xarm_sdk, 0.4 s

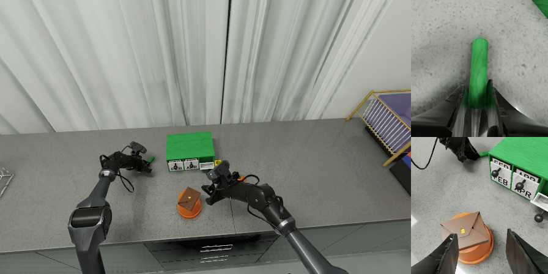R 304 -62 207, 52 63 -58, 70 -70 -14, 41. L 537 226 14, 48 -33 -81, -57 -82 0, 14. Camera -50 -27 854, 66 -4 -75, -7 -100 0
right.set_servo_cartesian([303.9, -61.9, 207.3, -165.9, -53.5, 33.3])
right.set_gripper_position(347)
left.set_servo_cartesian([537.1, 226.3, 14.0, -179.9, -35.9, -34.6])
left.set_gripper_position(120)

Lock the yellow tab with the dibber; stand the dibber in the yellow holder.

right.set_servo_cartesian([321.6, -16.3, 241.3, -156.0, -48.9, 16.2])
right.set_gripper_position(357)
left.set_servo_cartesian([536.2, 225.4, 37.8, -179.4, -36.2, -34.5])
left.set_gripper_position(0)
